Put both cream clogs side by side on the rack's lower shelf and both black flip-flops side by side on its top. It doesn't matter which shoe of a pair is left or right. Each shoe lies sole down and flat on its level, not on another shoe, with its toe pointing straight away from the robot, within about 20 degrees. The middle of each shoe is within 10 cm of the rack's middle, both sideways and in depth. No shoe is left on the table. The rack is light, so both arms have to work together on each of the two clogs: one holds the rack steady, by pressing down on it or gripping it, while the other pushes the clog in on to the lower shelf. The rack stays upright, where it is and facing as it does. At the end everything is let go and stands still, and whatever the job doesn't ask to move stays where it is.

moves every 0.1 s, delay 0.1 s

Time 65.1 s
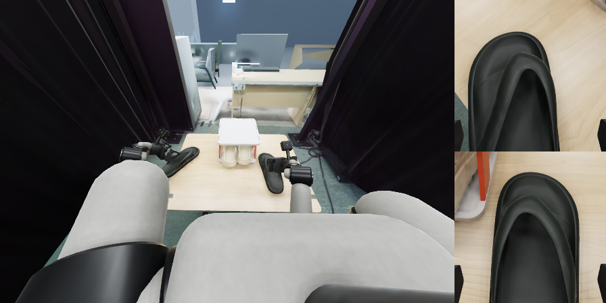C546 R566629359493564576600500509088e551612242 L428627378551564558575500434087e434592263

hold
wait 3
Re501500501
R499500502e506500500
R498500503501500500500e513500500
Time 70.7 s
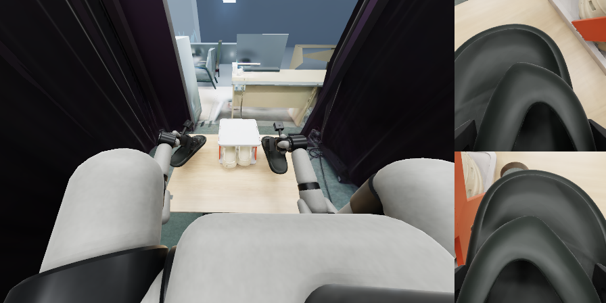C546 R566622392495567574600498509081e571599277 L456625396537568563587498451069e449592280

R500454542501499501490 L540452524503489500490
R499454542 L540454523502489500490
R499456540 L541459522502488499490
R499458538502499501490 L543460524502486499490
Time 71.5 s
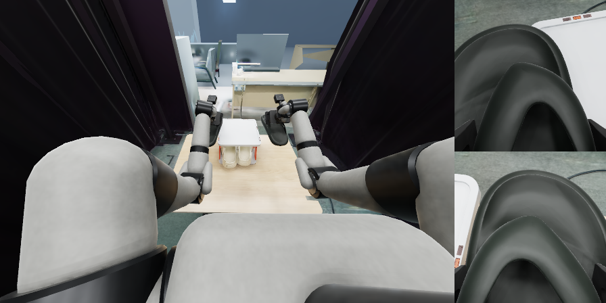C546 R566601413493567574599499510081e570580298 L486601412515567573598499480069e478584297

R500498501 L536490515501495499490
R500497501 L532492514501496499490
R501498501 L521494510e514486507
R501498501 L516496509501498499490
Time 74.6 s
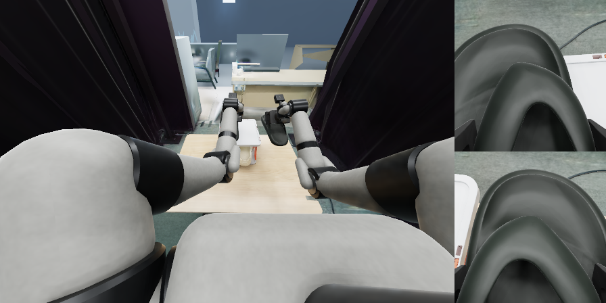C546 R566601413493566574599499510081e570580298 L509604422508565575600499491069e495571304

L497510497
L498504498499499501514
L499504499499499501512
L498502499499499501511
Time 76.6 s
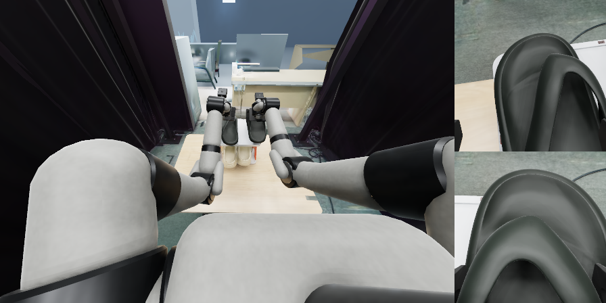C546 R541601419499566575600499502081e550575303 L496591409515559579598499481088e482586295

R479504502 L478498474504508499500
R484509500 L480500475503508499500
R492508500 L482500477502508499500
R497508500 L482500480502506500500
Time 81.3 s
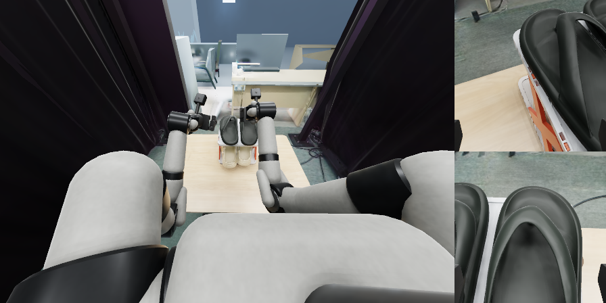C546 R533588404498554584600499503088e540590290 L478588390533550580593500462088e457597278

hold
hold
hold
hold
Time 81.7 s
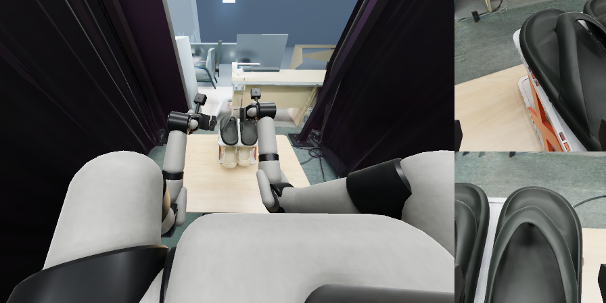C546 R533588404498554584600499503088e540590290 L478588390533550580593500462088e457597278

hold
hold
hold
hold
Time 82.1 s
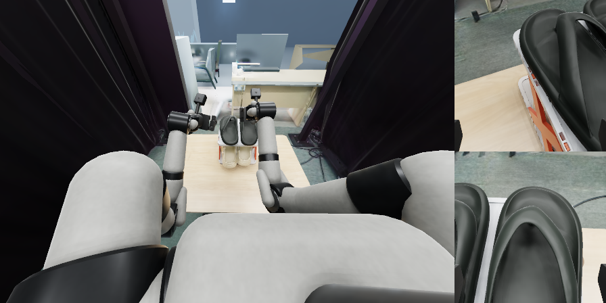C546 R533588404498554584600499503088e540590290 L478588390533550580593500462088e457597278

hold
hold
hold
hold
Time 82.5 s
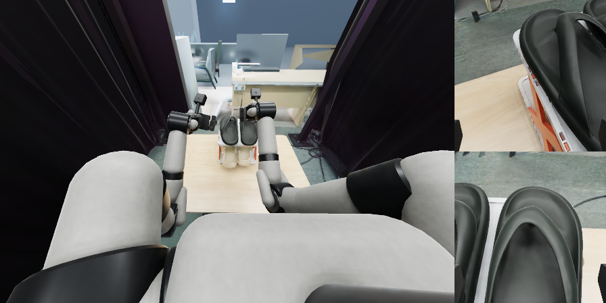C546 R533588404498554584600499503088e540590290 L478588390533550580593500462088e457597278

done
